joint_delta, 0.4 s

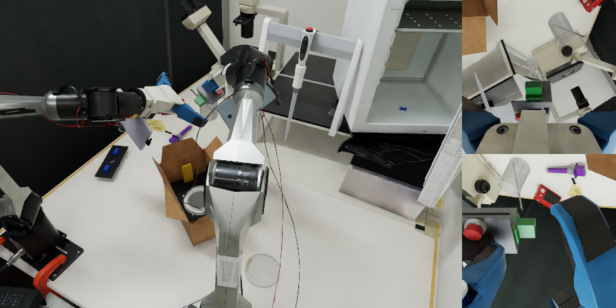R joints 19 108 -115 27 62 -100, 489 22 302, 51 59 -63, -86 40 -31, 33. L joints -54 89 -75 55 56 -87, 415 68 275, 83 -2 -56, 27 88 38, 45. Camera -208 -416 820, 63 35 -69, 48 -88 -1

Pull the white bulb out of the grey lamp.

R500500500500500500487 L539520515517430482501
